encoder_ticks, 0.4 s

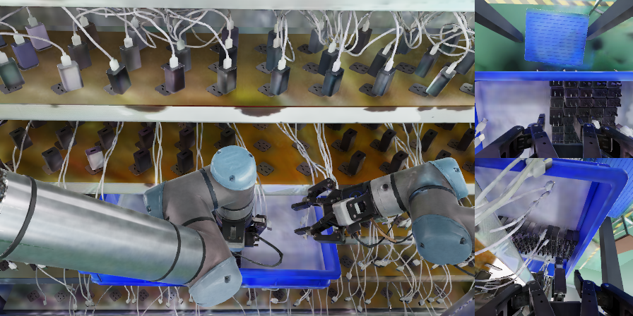R joints 75 -94 149 -138 -37 -116, 361 -140 9, 15 79 -59, -97 -1 -25, 51. L joints 24 -71 121 -144 -80 -63, 374 0 -72, 21 -1 -98, 4 100 0, 50. Camera -110 6 661, 71 -2 -70, -1 -100 1
2899,982,3738,476,1628,733,51,2316,1237,3420,405,1142,1333,50

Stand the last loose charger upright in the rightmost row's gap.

2899,982,3738,476,1628,733,52,2299,1156,3402,506,1148,1316,50
